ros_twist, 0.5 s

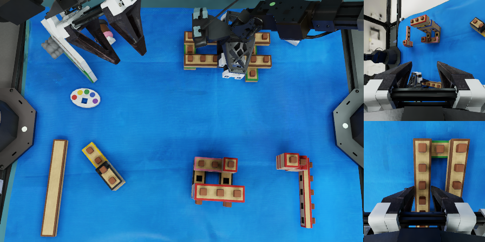R 174 -91 34, 0 27 -96, 100 0 0, 31. L 53 99 324, -60 -46 -65, -1 82 -57, 51. Camera -163 15 770, 23 -1 -97, 0 -100 1

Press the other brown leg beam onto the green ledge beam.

right_twist: {linear: {x: -0.012, y: -0.017, z: 0.020}, angular: {x: -0.02, y: 0.00, z: 0.14}}
right_gripper: {position: 0.000}
left_twist: {linear: {x: 0.000, y: 0.000, z: 0.000}, angular: {x: 0.00, y: 0.00, z: 0.00}}
left_gripper: {position: 0.052}
